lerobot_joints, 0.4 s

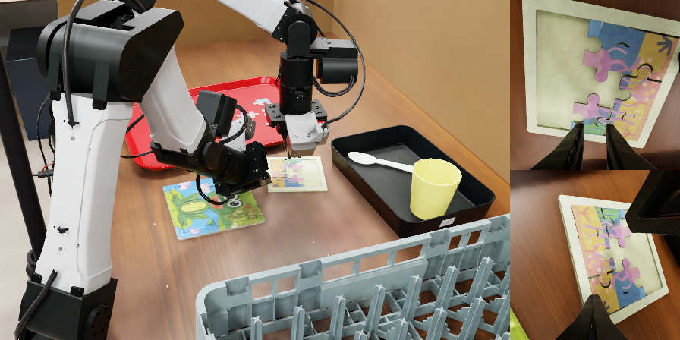R joints 52 117 51 24 22 -29, 334 85 18, 71 33 -63, 70 -45 56, 0. L joints -16 125 96 -59 -1 79, 402 126 41, 2 0 -100, -100 9 -2, 17. Camera 101 -631 570, 23 78 -58, 96 -28 0
{"right_j1.pos": 51.8, "right_j2.pos": 116.8, "right_j3.pos": 51.5, "right_j4.pos": 24.2, "right_j5.pos": 22.3, "right_j6.pos": -28.9, "right_grip.pos": 0, "left_j1.pos": -15.9, "left_j2.pos": 125.2, "left_j3.pos": 95.9, "left_j4.pos": -59.4, "left_j5.pos": -0.6, "left_j6.pos": 78.8, "left_grip.pos": 18}

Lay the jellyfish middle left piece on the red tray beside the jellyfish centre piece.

{"right_j1.pos": 52.0, "right_j2.pos": 117.5, "right_j3.pos": 52.6, "right_j4.pos": 22.2, "right_j5.pos": 22.7, "right_j6.pos": -28.5, "right_grip.pos": 0, "left_j1.pos": -17.6, "left_j2.pos": 126.4, "left_j3.pos": 97.9, "left_j4.pos": -58.9, "left_j5.pos": -0.5, "left_j6.pos": 87.2, "left_grip.pos": 19}
